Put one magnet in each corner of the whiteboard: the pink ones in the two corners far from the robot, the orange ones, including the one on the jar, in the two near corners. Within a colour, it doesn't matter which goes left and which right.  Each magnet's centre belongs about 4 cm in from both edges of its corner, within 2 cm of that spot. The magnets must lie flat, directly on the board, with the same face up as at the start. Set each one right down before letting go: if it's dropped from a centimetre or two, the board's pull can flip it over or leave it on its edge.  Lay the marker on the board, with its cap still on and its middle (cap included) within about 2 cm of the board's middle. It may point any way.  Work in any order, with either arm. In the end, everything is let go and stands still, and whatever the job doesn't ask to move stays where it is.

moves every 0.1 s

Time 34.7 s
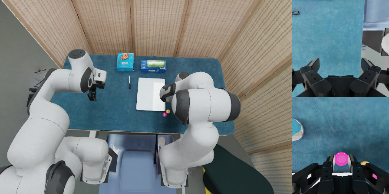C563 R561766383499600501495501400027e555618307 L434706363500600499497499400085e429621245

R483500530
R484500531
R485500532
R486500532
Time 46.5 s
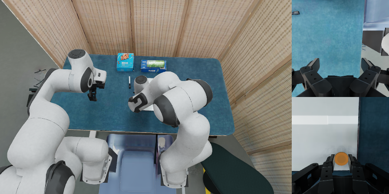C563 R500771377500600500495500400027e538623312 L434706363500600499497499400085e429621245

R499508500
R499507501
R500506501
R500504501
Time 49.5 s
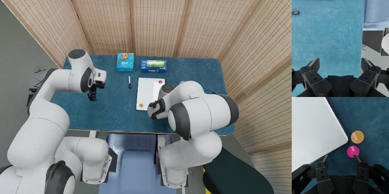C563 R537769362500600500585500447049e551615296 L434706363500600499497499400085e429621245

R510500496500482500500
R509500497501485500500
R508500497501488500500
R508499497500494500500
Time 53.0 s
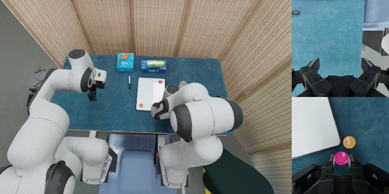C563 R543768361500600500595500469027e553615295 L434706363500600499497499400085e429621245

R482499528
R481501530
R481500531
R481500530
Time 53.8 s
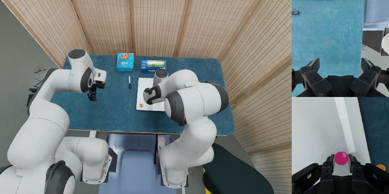C563 R529767385500600500595500469027e549620310 L434706363500600499497499400085e429621245

R481500530
R481499530
R482500530
R482500531
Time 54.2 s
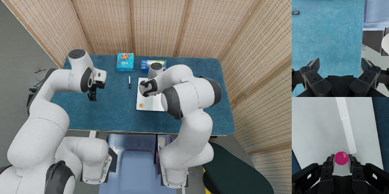C563 R521766399500600500595500469027e546624318 L434706363500600499497499400085e429621245

R482500531
R481500531
R481500531
R481500531
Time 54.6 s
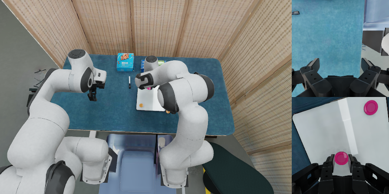C563 R513765412500600500595500469027e544630326 L434706363500600499497499400085e429621245

R482500531
R482500531
R484502527
R485503524
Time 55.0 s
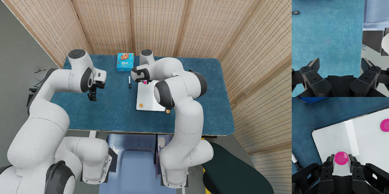C563 R506765424500600500595500469027e541636332 L434706363500600499497499400085e429621245

R489505519
R491506517
R493508512
R494509510
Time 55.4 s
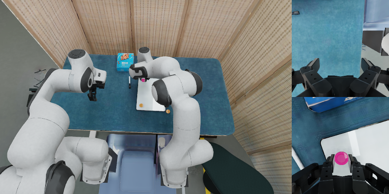C563 R503767430500600500595500469027e539641337 L434706363500600499497499400085e429621245

R497508507
R498508506
R499508504
R499508503
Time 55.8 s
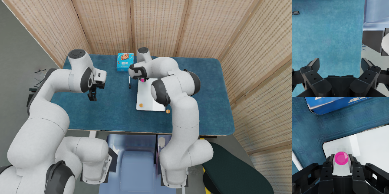C563 R502770432500600499595500469027e538644339 L434706363500600499497499400085e429621245

R500508502
R500508502
R500507502
R500507502
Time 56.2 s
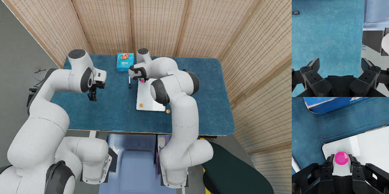C563 R502773432500600499595500469027e538646340 L434706363500600499497499400085e429621245

R501504501
R501503501
R501501501501500500522
R500501501501500500522
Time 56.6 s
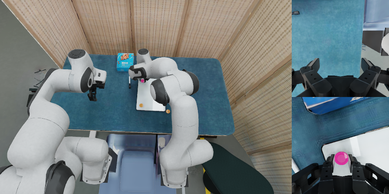C563 R501774433499600500595500469031e538646341 L434706363500600499497499400085e429621245

R501501500500500499522
R501501500500500499514
R500500500500500499506
R500501501
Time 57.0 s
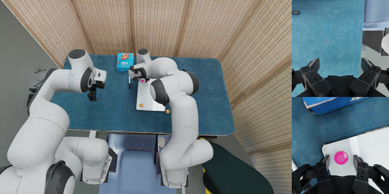C563 R502774433500600500595500469049e538646340 L434706363500600499497499400085e429621245

hold
hold
hold
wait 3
R500495499500497500500
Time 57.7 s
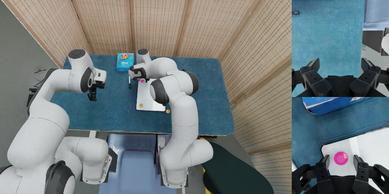C563 R502774433501600500595499470049e538646340 L434706363500600499497499400085e429621245

R501491499500495500500
R506482491500492501500
R513476482500490501500
R520481473500489501500
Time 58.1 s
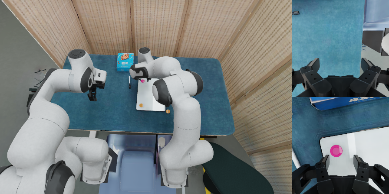C563 R505767429500600500598500482049e541640336 L434706363500600499497499400085e429621245

R521490471500489500500
R521501470500489500500
R521502471500489501500
R522500471501489501500
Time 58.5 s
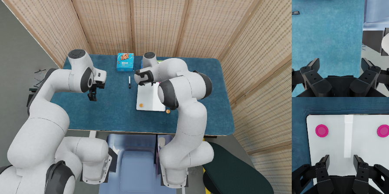C563 R514766417501600499600499498049e545632329 L434706363500600499497499400085e429621245

R522500471501490501500
R521501470500490501500
R521502470500489501500
R522501471500489501500
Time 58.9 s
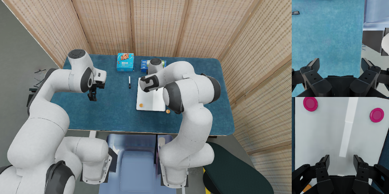C563 R523767405500600499599500514049e549627322 L434706363500600499497499400085e429621245

R521501470501489500500
R521500470501489500500
R521500471501490501500
R522501471500490501500
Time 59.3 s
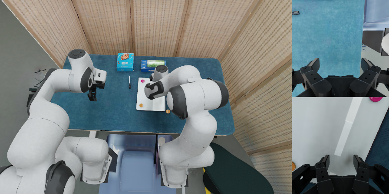C563 R531767393501600500596500529049e552622315 L434706363500600499497499400085e429621245

R522501471500489501500
R521501470500489500500
R521501470501490500500
R519501473501490501500
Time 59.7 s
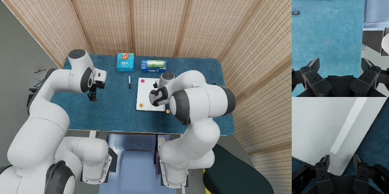C563 R540768381501600500590499544049e554619308 L434706363500600499497499400085e429621245

R517501476500489501500
R515500481500489501500
R512500484501490500500
R510500486501490500500
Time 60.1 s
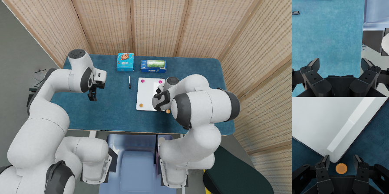C563 R545768373500600500582500558049e555617303 L434706363500600499497499400085e429621245

R509500487500489500500
R508499490500489500500
R506500491500490501500
R504500492500491501500
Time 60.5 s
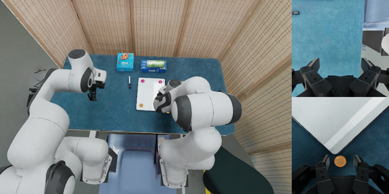C563 R548769370500600499573500569049e555616301 L434706363500600499497499400085e429621245

R504500493501493500500
R505500494501497500500
R505500493
R506500493
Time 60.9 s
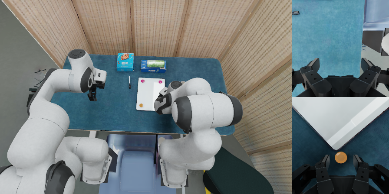C563 R550769367500600500568500573049e555616300 L434706363500600499497499400085e429621245

R505499494
R503500495
R502500498
hold
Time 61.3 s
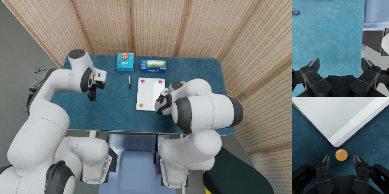C563 R550769366500600500568500573049e555615299 L434706363500600499497499400085e429621245

hold
R501507500
R501514500
R501516500
R501512501
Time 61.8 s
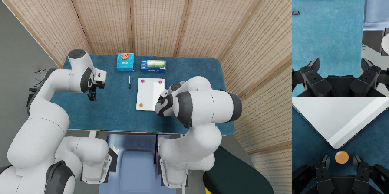C563 R551774366500600500568500573049e556617304 L434706363500600499497499400085e429621245

R501505501
R500504500
R499503500500500500460
R499502500500500500460
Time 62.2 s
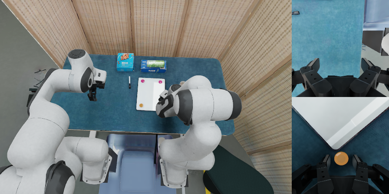C563 R551775366500600500568500573041e557618306 L434706363500600499497499400085e429621245

R500501500500500500460
R500501500500500500463
R500496500500500500472
R500492500500500500472
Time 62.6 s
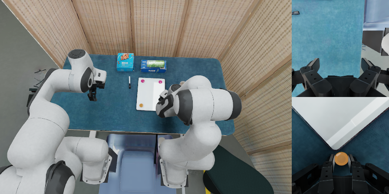C563 R551774366500600500568500573027e557618305 L434706363500600499497499400085e429621245

R500482499500500500472
R500477498
R500484498
R500495498
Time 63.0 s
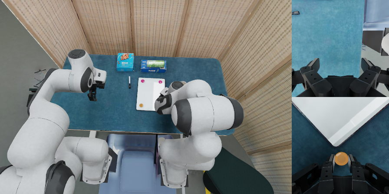C563 R551767366500600500568500573027e554615297 L434706363500600499497499400085e429621245

R500503499
hold
hold
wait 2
R493498504
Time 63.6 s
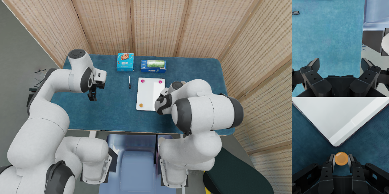C563 R551768366500600500568500573027e554615298 L434706363500600499497499400085e429621245

R486497508
R479496513
R478498514
R481500513
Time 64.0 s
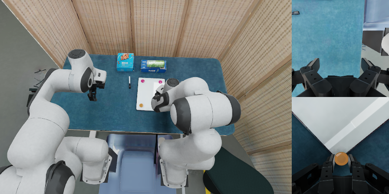C563 R544767371500600500568500573027e554616299 L434706363500600499497499400085e429621245

R484503510
R488505507
R490506506
R493507505
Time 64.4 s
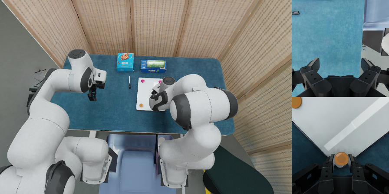C563 R539768374500600500568500573027e554617304 L434706363500600499497499400085e429621245

R495507504
R497507503
R498507502
R499507501
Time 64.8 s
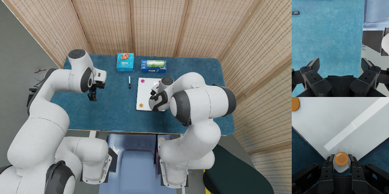C563 R537771375500600500568500573027e554619308 L434706363500600499497499400085e429621245

R499508501
R500507501
R500506501
R500503501
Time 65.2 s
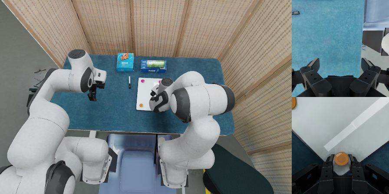C563 R537774375500600500568500573027e555620311 L434706363500600499497499400085e429621245

R499502501
R499501500500500500522
R500501500500500500522
R500501500500500500522
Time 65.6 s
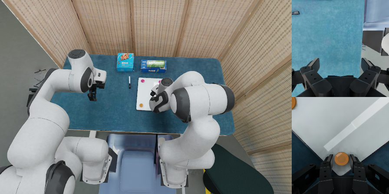C563 R537774375500600500568500573039e554620311 L434706363500600499497499400085e429621245

R500500500500500500514
R500500500500500500506
hold
hold
hold
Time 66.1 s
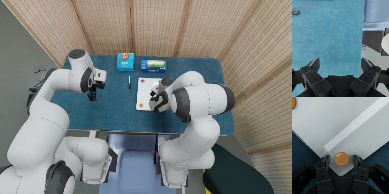C563 R537774375500600500568500573049e554620310 L434706363500600499497499400085e429621246

R501491500 L505509510500503500460
R501483499 L511517520500507500460
R504471496500500499536 L515524528500510500460
R507466492500500499536 L515522528500512500467
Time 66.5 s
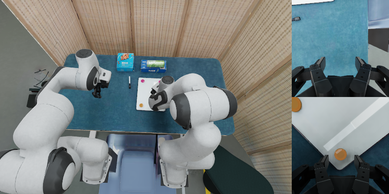C563 R538766375501600500568499573056e553617302 L439713370500600499486499401056e429617256

R511465489500500500533 L511517522500511500476
R512466488499500501524 L509514518500509500487
R513468488499500500516 L508513517500508500500
R514469488500500500507 L508514517500508500500
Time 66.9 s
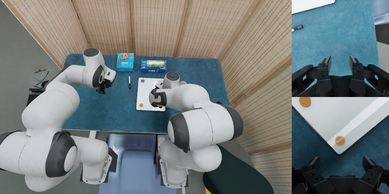C563 R543752371501600500568500573085e550613284 L443719378500600499472499404038e429614267

R515469486 L509515518500509500500
R515470485 L509515518500509500500
R514469486 L508513518500508500500
R514470487 L508514518500508500500
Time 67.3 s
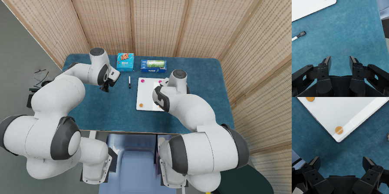C563 R549739366500600501568499573085e548614266 L447725385500600499460499408038e430613278

R515470486 L508514518500509500500
R509482490 L505509510500505500500
R509482490 L506510513500505500500
R512479489 L508513517501509500500
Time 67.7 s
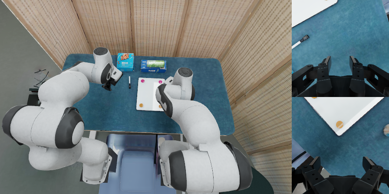C563 R553730362500600500568500573085e548616255 L450730390500600499451499413038e432613286

R513475490 L509515518500508500500
R511479491 L509517519500509500500
R508486493 L510516522500512500500
R507491495 L514522527500513500500
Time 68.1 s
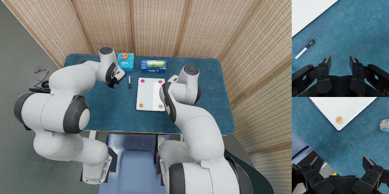C563 R556723359500600500568500573085e547618247 L454736397500600500440500420038e434614296

R503494497 L514525528500512500500
L513521527500512500500
L512519525500513500500
L514521526500513500500
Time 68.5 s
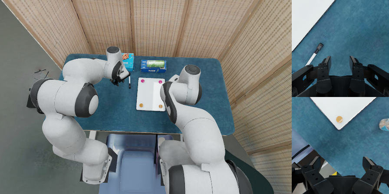C563 R557722359500600500568500573085e547619246 L461746409500600499424499435038e438619313

L514522527500513500500
L513522527500513500500
L513521527500512500500
L511519523501512500500
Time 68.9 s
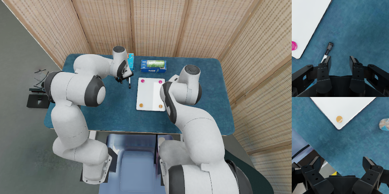C563 R557722359500600500568500573085e547619246 L467756419500600499413500450038e441626325

L510517521501513500500
L508513518500513500500
L507512516500513500500
L506510513500512500500
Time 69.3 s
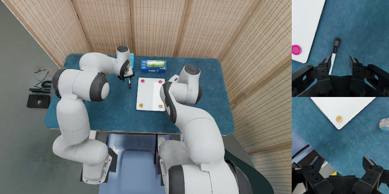C563 R557722359500600500568500573085e547619246 L471761426500600500405500468038e442631333

L505509510500512500500
L504507509500513500500
L503506508500513500500
L502505506500510500500
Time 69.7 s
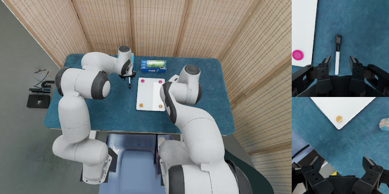C563 R557722359500600500568500573085e547619246 L473764429500600500401500486038e442635336

L502504505500508500500
L503505505500505500500
L503504506
L502505506
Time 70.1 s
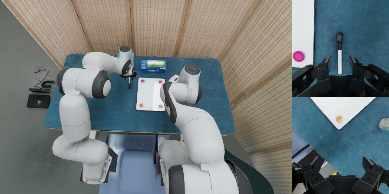C563 R557722359500600500568500573085e547619246 L474766431500600501400500492038e442636338

L502504506
L501503503
L501501501
hold
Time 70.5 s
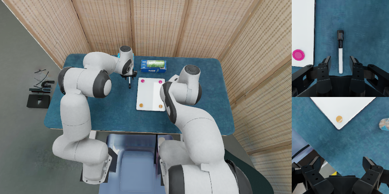C563 R557722359500600500568500573085e547619246 L474767432500600500400501492038e442638339

hold
L500504499
L500507499500499501500
L500514497
L500519497
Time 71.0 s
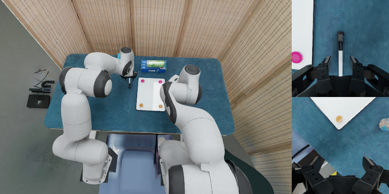C563 R557722359500600500568500573085e547619246 L474770431500600500400500491038e443639340

L500517498
L500512500
L500505501
L500504501
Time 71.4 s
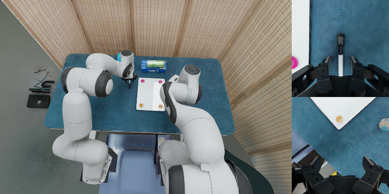C563 R557722359500600500568500573085e547619246 L474775430500600500400500491038e443641342

L499503502500500500461
L500502502500500500461
L500501501500500500465
L500501500500500500475
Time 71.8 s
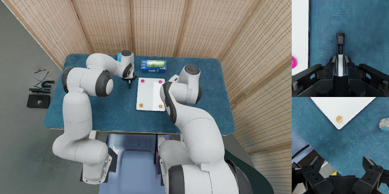C563 R557722359500600500568500573085e547619246 L474775431500600500400500491012e443641342

L500501500500500500485
L500501500500500500491
L500496500500500500491
L500491500500500500491
L500482500
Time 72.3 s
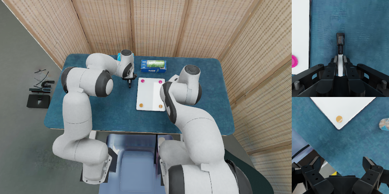C563 R557722359500600500568500573085e547619246 L474773431499600500400500491009e443640342

L500476499
L500485498
L500496498
L500503499
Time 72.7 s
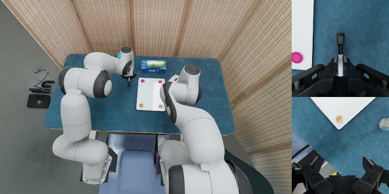C563 R557722359500600500568500573085e547619246 L474768431499600500400499491009e443638339

hold
hold
hold
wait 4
L504500497
